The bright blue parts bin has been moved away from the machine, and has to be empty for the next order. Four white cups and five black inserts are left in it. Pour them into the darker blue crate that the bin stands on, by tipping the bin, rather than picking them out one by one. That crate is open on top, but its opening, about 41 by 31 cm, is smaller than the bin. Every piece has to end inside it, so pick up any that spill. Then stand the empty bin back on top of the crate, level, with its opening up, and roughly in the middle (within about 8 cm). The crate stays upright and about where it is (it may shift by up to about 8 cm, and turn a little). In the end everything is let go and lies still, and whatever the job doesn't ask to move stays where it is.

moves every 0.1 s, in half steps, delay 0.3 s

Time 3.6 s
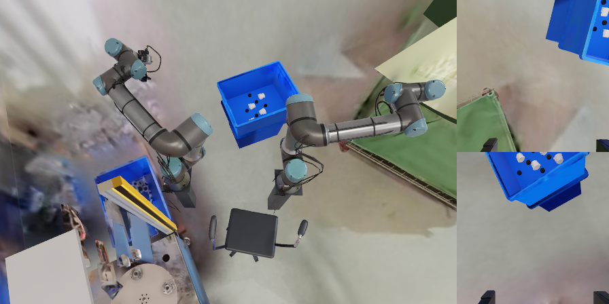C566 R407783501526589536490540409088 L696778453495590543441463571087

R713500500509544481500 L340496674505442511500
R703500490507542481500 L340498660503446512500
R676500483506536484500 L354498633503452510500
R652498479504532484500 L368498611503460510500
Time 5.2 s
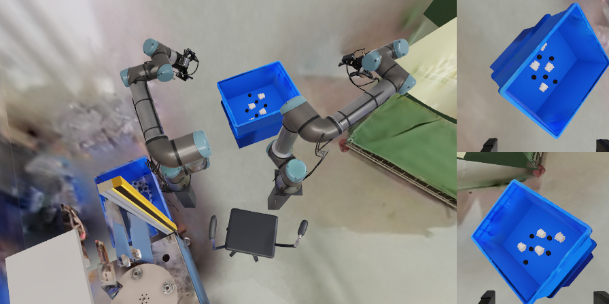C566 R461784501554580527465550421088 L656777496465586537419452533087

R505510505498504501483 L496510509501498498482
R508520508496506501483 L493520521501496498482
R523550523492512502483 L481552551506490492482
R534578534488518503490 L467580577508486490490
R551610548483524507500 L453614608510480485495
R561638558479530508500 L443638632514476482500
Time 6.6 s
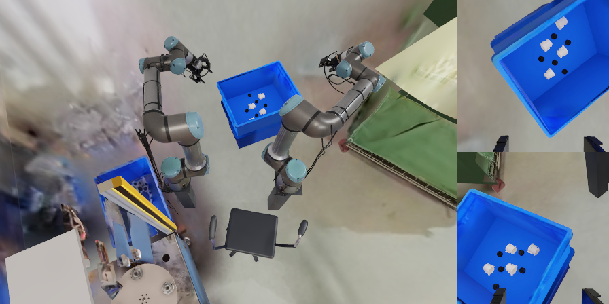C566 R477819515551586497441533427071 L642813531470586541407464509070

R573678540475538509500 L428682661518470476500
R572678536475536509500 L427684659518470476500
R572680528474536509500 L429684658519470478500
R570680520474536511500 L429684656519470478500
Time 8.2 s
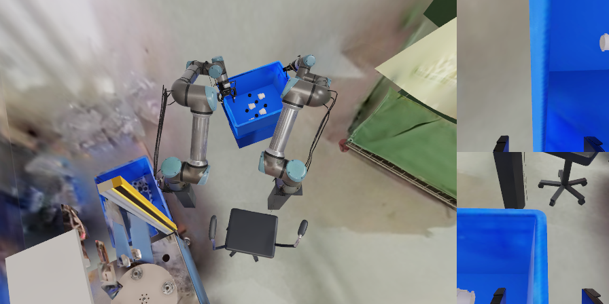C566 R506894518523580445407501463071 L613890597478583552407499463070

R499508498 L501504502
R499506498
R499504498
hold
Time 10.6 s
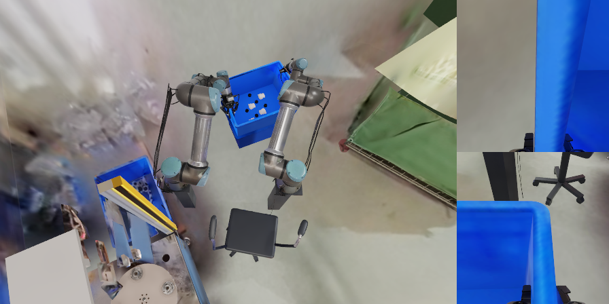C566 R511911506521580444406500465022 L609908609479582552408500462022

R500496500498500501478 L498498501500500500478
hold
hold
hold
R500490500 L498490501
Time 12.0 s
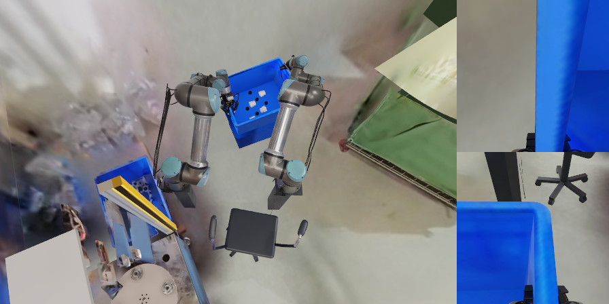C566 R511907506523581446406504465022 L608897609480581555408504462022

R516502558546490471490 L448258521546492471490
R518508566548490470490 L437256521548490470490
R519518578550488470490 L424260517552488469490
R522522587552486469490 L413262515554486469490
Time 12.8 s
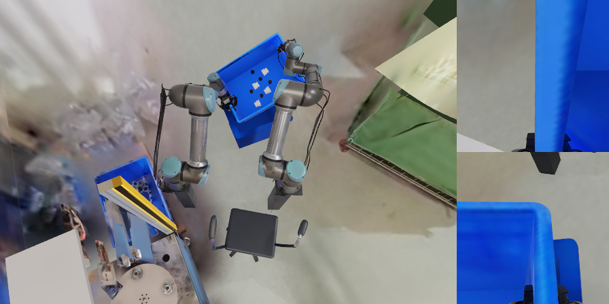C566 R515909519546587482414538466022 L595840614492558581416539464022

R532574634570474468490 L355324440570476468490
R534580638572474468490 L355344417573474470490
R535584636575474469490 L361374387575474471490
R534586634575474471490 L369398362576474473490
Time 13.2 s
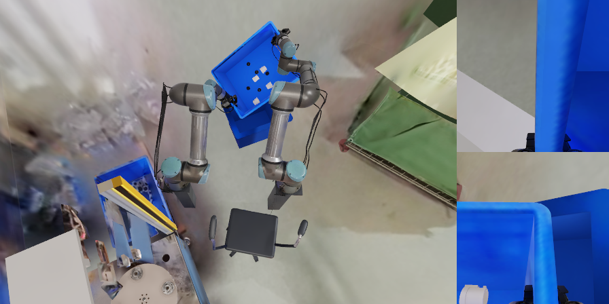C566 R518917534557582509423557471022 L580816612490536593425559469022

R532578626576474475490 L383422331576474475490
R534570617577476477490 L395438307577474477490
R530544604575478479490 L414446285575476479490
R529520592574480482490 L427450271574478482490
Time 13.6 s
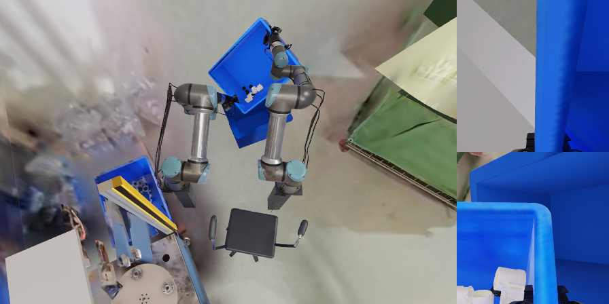C566 R522929551563567539433573483022 L563802599482508598436575482022

R525494576570482483490 L441456261571482485490
R523476562569484485490 L452460256567484486490
R519466547563488487490 L463472257563488487490
R516460535561490488490 L470482260559490490490
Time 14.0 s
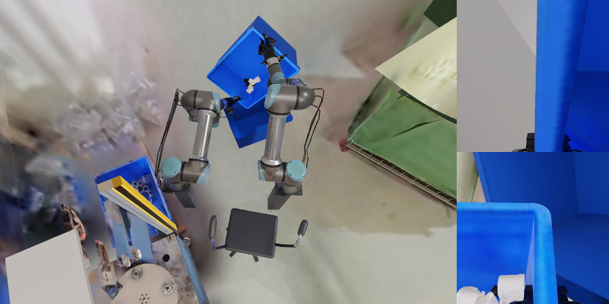C566 R526935563563547562440580501022 L553796574472480594443582501022

R510458522555492489490 L474496267554492492490
R508460514551494490490 L478508274550494493490
R505462505547496491490 L477518287546496494490
R504466499544498492490 L478528297544498492490
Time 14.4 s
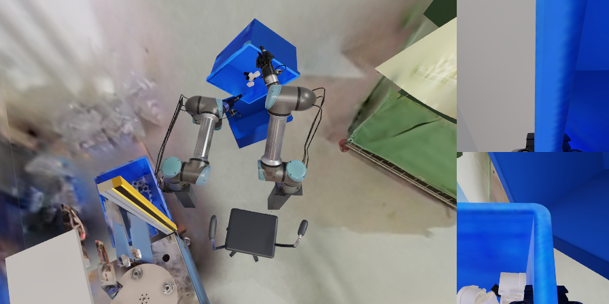C566 R528931569561526575444580519022 L548793545466458584446582519022

R500472494540498493490 L479538309540498493490
R499474490538498494490 L479544317538500494490
R497478488538498494490 L479552323538500494490
R497478488538500494490 L478558328536500494490
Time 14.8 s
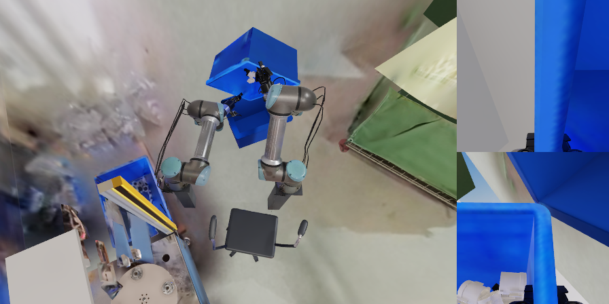C566 R529928569561509579446577533022 L546796520463444574448579533022

R497480488538500496490 L479566332536500496490
R496482486536500496490 L478572336536500496490
R496484486534500497490 L481576346534500497490
R497486488534500495490 L481578354532500495490
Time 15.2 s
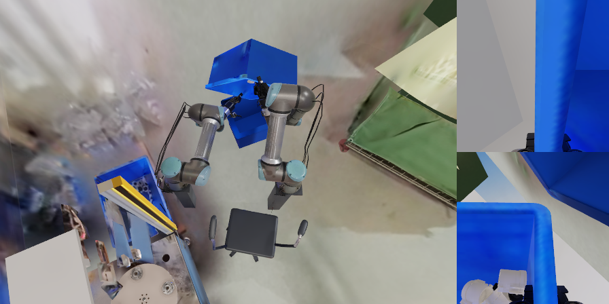C566 R529926568561497580447573543022 L543801502461436566450575543022

R497488490530500496490 L485574376528500496490
R498490492526500495490 L486566394524500496490
R498492494520500497490 L489552420518500497490
R498492494514500498490 L492540440514502498490
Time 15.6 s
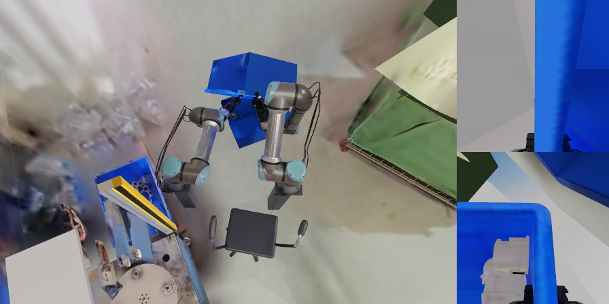C566 R528924566560484578449567554022 L541811481460427555451568555022

R499492498510500499490 L496526462510502499490
R499494498506500498490 L498516478
R500494500 L501508487
R500494500 L500502494
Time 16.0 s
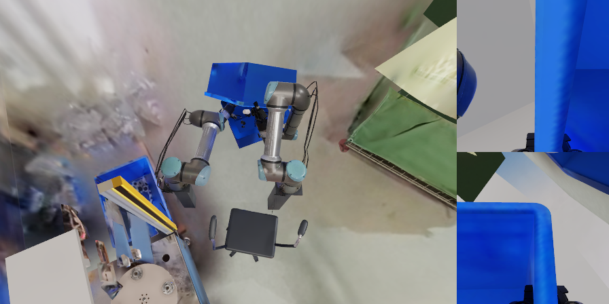C566 R528924565560477577449563559022 L539817472459423549452564560022

R501494502
R499494502
R500496500
hold
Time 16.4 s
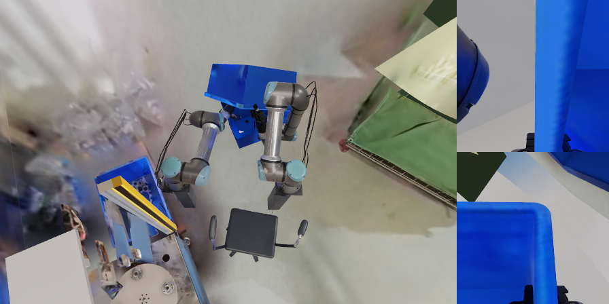C566 R528924565560476576449562559022 L539818470459423548452563561022

R500498500 L503494510496500501490
R501500502496500501490 L503486520
R502500506490500503490 L507466548488500501490
R502500508482500503490 L509448572482498501490
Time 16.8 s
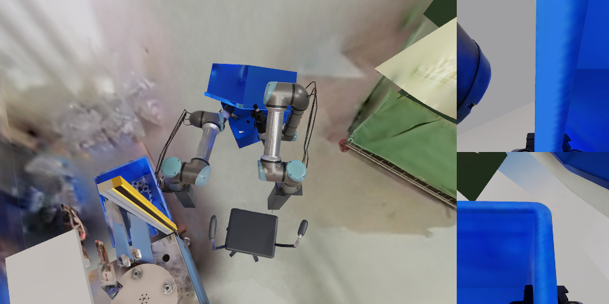C566 R528923565560475576450562560022 L539818470460422548452563561022

R504498514474500505490 L516426612474498503490
R505498517468500505490 L522410641468498503490
R506500521462500506490 L526400671462498504490
R508500523460500507490 L531396689458498505490
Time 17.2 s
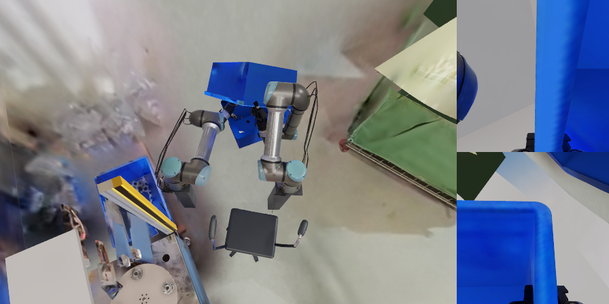C566 R528924566560480577449565557022 L540814476460425552452566558022

R509500525458500505490 L532400703456498506490
R511500524458498505490 L535406710456498506490
R511500524456498506490 L537414718456498506490
R510500522456498506490 L538420722456498506490
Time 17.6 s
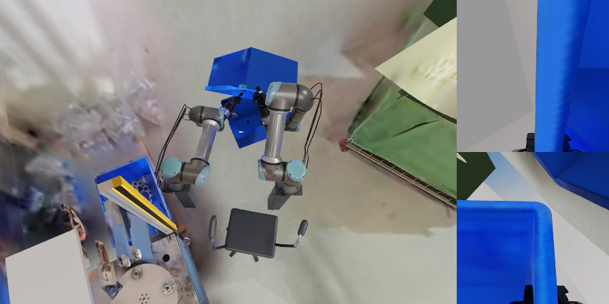C566 R529924568560494580447572546022 L544802497461433563450573547022

R511500518454500506490 L536430724454500506490
R510502514454502506490 L535438727454500506490
R508502506452502507490 L534450729452502507490
R506504500452504507490 L532460732450502507490
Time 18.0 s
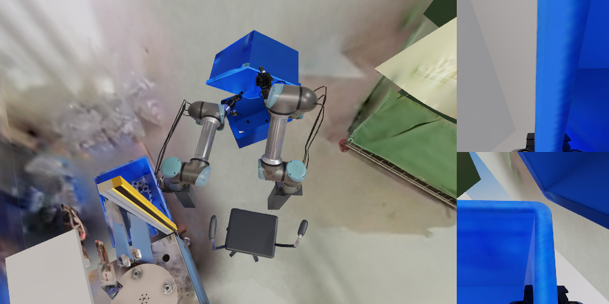C566 R529925571560508580446577533022 L547793520462443573448579534022

R503502489448506508490 L532470732448504508490
R501498481448508508490 L533478734446506508490
R498490469444510509490 L536488733444508509490
R496482462442510509490 L541496733442510509490
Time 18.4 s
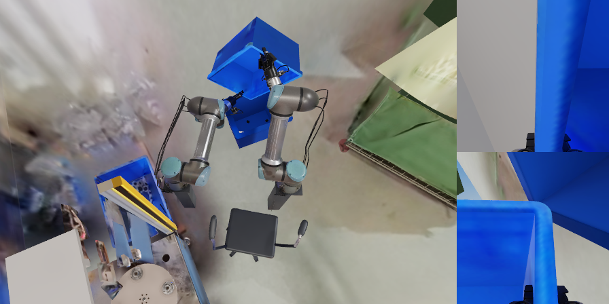C566 R531926572560527576443581516022 L552787552465460585446583516022

R494460448439514511490 L551496731439512511490
R491440436435516512490 L558496727437514511490
R486414419431518515490 L572502719431516515490
R484394405428520516490 L584508709430518517490
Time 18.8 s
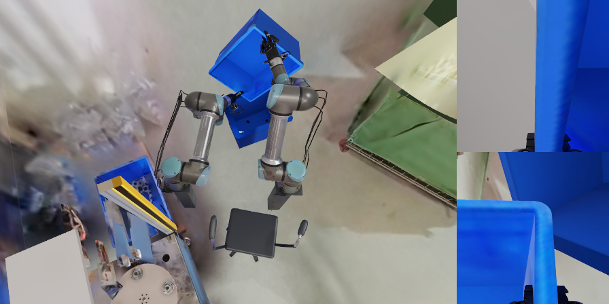C566 R530924569561546565441580499022 L557786580469480593443582499022

R481384391428522518490 L598528685429520519490
R478378382427522520490 L609546663427522522490
R479392385434522518490 L605564627435520520490
R479404392441520518490 L599574597441520520490
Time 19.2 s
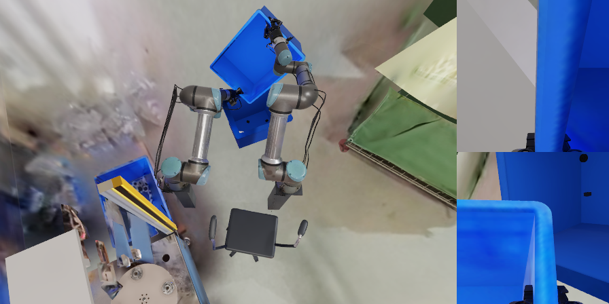C566 R529914560561566544435573481022 L566786607476506597437576480022

R483428414454516515490 L578568566455516516490
R486448433466512511490 L561558541466512513490
R492466455479508506490 L538540525479508508490
R495480472486506504490 L522522513489504505490
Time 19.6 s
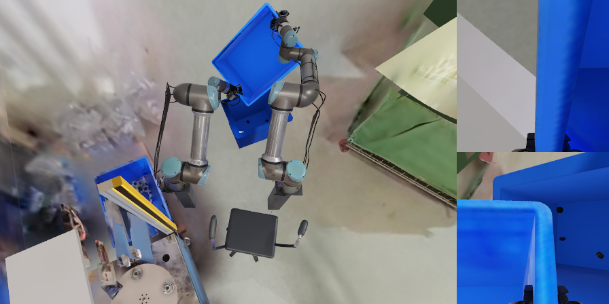C566 R526902547558579519427561469022 L579794623483530594430563467022

R498488486494504502490 L512508507494502502490
R500494492 L507502502
R501496496 L504498501
L502496499
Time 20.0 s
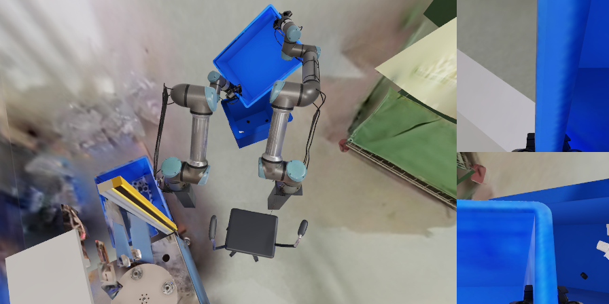C566 R525898542556582510425556466022 L583799625485538591427558464022

L502496499
L500496500
L500496500
L500496500
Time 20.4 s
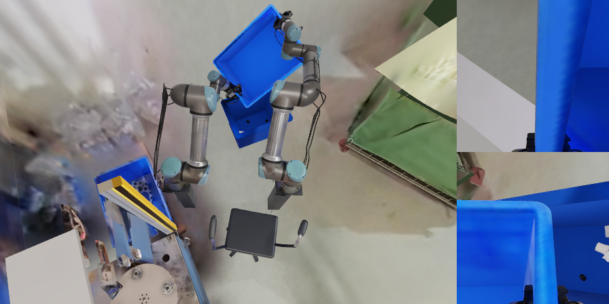C566 R525898541556582510424556466022 L584800626485538591426557464022

L498496501
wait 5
R511518511504502499490 L517496485506504498490
R527534522509506495490 L533492470512508497490
R540548533513510494490 L546490456515510494490
R548558539516512491490 L556488445519512493490
R539546531515510494490 L546492454515510494490
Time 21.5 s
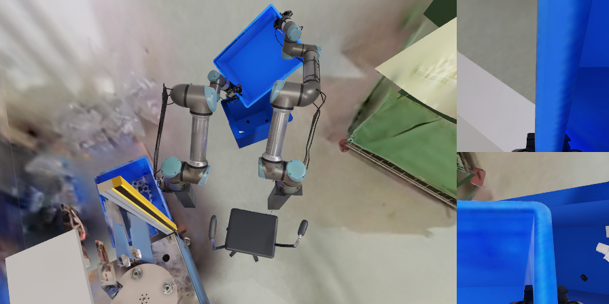C566 R526898542557582510424556467022 L584799625486538591426558465022

R527534522511506495490 L530494467509506495490
R516520512506504498490 L519496480506504498490
R508512508 L509498489
R504506505 L507498494
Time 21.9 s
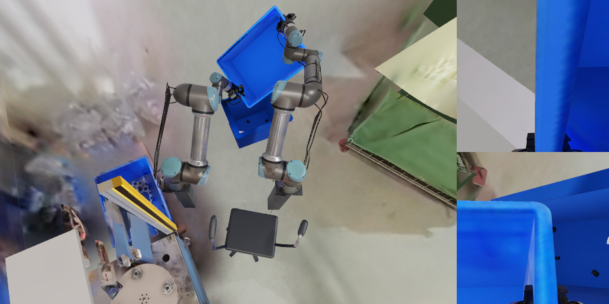C566 R531904546560579513425561474022 L590798620491531595427562472022

R501504504 L503498497
R501504502
hold
hold
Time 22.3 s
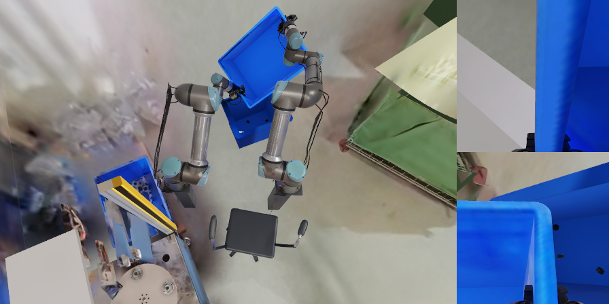C566 R532905547560579513425561476022 L591798619492530595427563474022

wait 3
R496496493496500501490 L507508504496502501490
R496492485492502502490 L514514506492502502490
R489480466483506507490 L534540511483506507490
R483470447476510511490 L554564516476510511490
R473464422465512518490 L577608516465514518490
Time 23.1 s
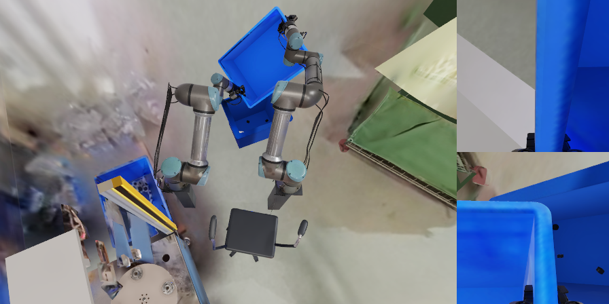C566 R532905547560579512424561476022 L591798618492531595426562473022

R466460406456516522490 L591644513456516522490
R459462395451516526490 L592678504451518526490
R455466388450516528490 L589700492450516528490
R452474391452514528490 L576716483450516528490
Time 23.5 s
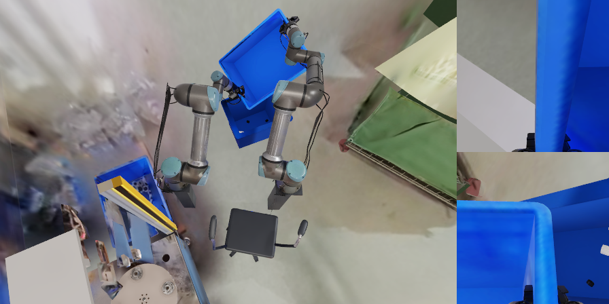C566 R530902540556583501420554472022 L598807620493541591422555470022

R451482395454514529490 L563726474452514528490
R448492402455512527490 L549734468454512527490
R448498408457510526490 L538738465455510527490
R451504418459508526490 L525740462459508526490
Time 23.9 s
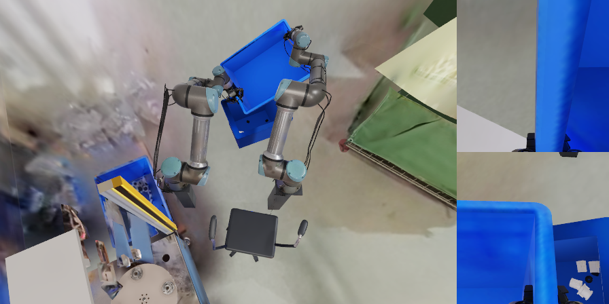C566 R525900528547587482414540468022 L607827620494556583415541466022

R450510424461506525490 L515740463459506526490
R455514435465506524490 L505732464463504525490
R458520443466504522490 L497724466465504522490
R463524454470502521490 L490702470470502521490
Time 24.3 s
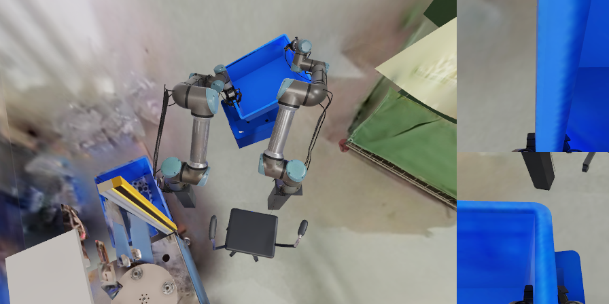C566 R518899516534586463409522466022 L611857615490571570410523463022

R467524461474502518490 L487684475474502518490
R473524470477500515490 L484662479477500515490
R477524477481500514490 L483642484481500514490
R483530482486500510490 L486624487484500511490
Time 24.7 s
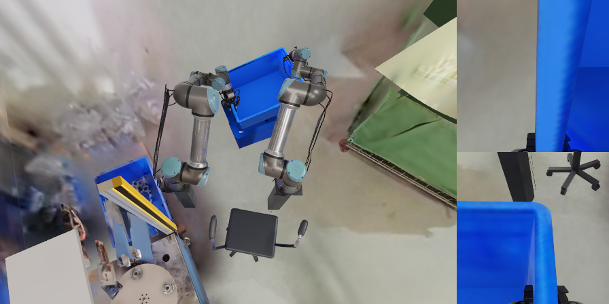C566 R514902510527583452407510466022 L611880612484578561408511462022

R488536487489500507490 L489608491488500508490
R492538492493500504490 L492588494491500506490
R496538495 L496570495495500504490
R497530497 L497552497
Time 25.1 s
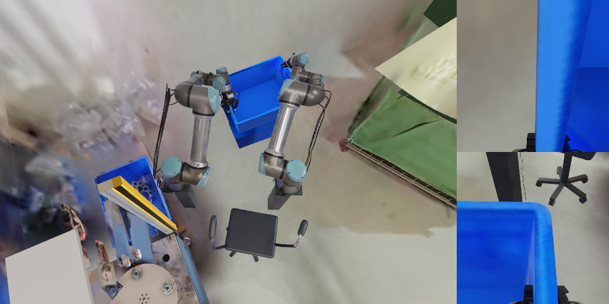C566 R511905507522581445406502465022 L609897610480581555408503462022

R498522501 L499536498
R500514500 L499524498
R501508502 L500516500
L501512498
